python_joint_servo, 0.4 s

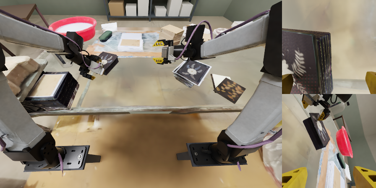R joints 9 112 69 19 -65 -91, 442 -90 189, 24 95 -18, 40 7 91, 56. L joints -2 116 77 -25 11 111, 469 269 52, 44 -19 -88, -80 37 -48, 90. Camera -18 -3 461, 58 -2 -81, -2 -100 1
right.servo_j([0.149, 1.962, 1.202, 0.323, -1.131, -1.588])
right.gripper.move(0.056)
left.servo_j([-0.029, 2.024, 1.348, -0.433, 0.184, 1.937])
left.gripper.move(0.090)

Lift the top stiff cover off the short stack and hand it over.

left.servo_j([-0.025, 1.966, 1.530, -0.719, 0.174, 1.928])
